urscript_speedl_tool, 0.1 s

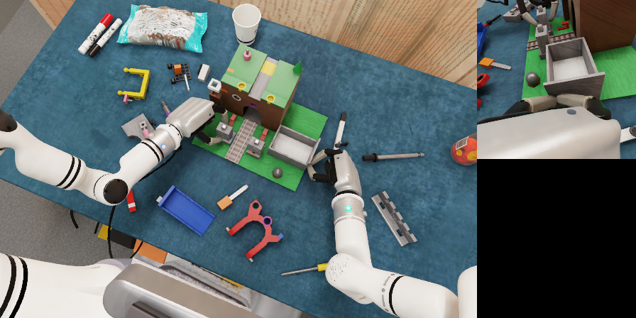R 172 730 214, -77 53 34, 50 19 84, 0, tips -4 84 121, -1 110 126, -9 86 77, -27 86 72, -46 90 69. L -39 733 300, 63 76 -17, 37 -10 92, 27, tips -2 71 134, 0 122 141, 10 86 85, 28 87 81, 46 93 78. Camera 767, 0 95 30, 100 0 0

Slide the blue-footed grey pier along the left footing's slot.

speedl(in_tool([0.000, 0.000, 0.000, 0.00, 0.00, 0.00]), a=5) # right
rq_move(255) # right
set_thumb([0.000, 0.000, 0.000]) # right
set_index([0.000, 0.000, 0.000]) # right
set_middle([0.000, 0.000, 0.000]) # right
set_ring([0.000, 0.000, 0.000]) # right
set_little([0.000, 0.000, 0.000]) # right
speedl(in_tool([0.003, 0.002, -0.010, 0.00, 0.00, 0.00]), a=5) # left
rq_move(161) # left
set_thumb([0.000, 0.000, 0.000]) # left
set_index([0.000, 0.000, 0.000]) # left
set_middle([0.000, 0.000, 0.000]) # left
set_ring([0.000, 0.000, 0.000]) # left
set_little([0.000, 0.000, 0.000]) # left
